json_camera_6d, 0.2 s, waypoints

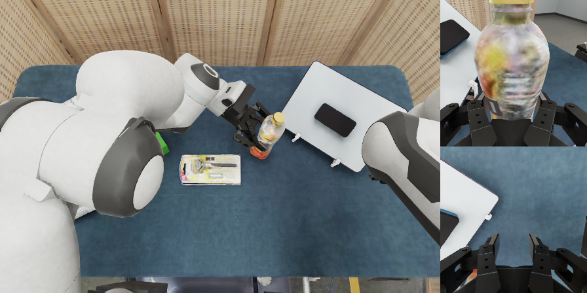R 360 44 665, 0 39 92, -1 92 -39, 40. L 140 -23 832, 76 61 22, -50 77 -39, 58. Camera 855, 1 -39 -92
{"right": {"position": [0.360, 0.044, 0.665], "rotation": [1.000, 0.008, 0.000, -0.007, 0.920, -0.391], "gripper": 0.040}, "left": {"position": [0.140, -0.023, 0.832], "rotation": [0.410, -0.186, -0.893, -0.499, 0.773, -0.391], "gripper": 0.058}}

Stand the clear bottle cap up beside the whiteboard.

{"right": {"position": [0.361, 0.044, 0.665], "rotation": [1.000, 0.006, -0.001, -0.006, 0.920, -0.391], "gripper": 0.040}, "left": {"position": [0.152, -0.039, 0.822], "rotation": [0.333, -0.185, -0.924, -0.501, 0.796, -0.340], "gripper": 0.018}}
